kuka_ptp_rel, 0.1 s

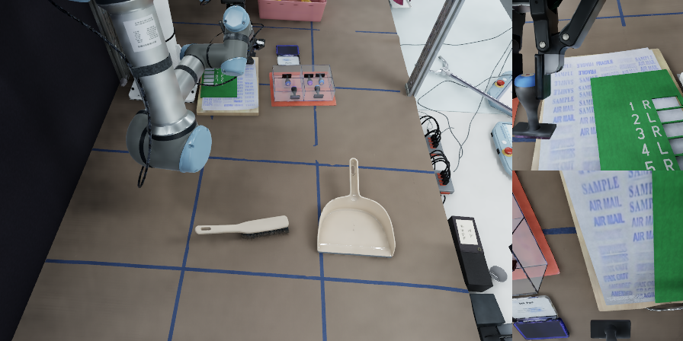R joints 22 -60 102 -50 106 180, 333 22 149, 9 61 -79, -99 10 -4, 23. L joints -19 -101 -103 -157 -106 3, 268 106 107, 3 -70 -71, -100 1 -6, 29. Camera 417 -1132 1000, -3 57 -82, 100 6 1

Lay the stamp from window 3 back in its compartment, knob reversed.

R: PTP_REL {A1 0.88, A2 0.68, A3 -1.95, A4 3.06, A5 0.57, A6 1.31}
R: GRIP(0.0)
L: PTP_REL {A1 -2.87, A2 -1.55, A3 1.65, A4 -0.89, A5 -2.34, A6 -0.08}
L: GRIP(28.5)
